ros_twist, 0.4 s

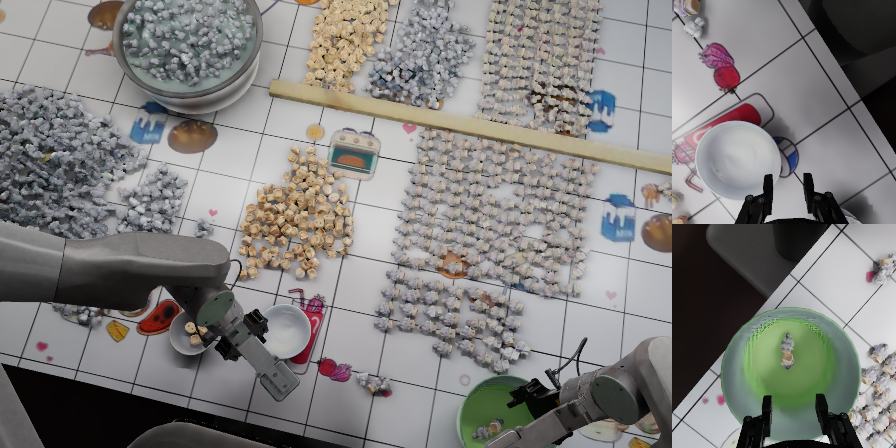R 207 -318 143, -18 19 -97, 74 67 0, 42. L 232 115 67, -12 -19 -97, -83 56 0, 30. Camera 137 -48 1104, 30 6 -95, 21 -98 0

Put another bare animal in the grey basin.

right_twist: {linear: {x: 0.000, y: 0.000, z: 0.000}, angular: {x: 0.00, y: 0.00, z: 0.00}}
right_gripper: {position: 0.041}
left_twist: {linear: {x: -0.003, y: -0.142, z: -0.001}, angular: {x: -0.01, y: 0.02, z: -0.47}}
left_gripper: {position: 0.030}
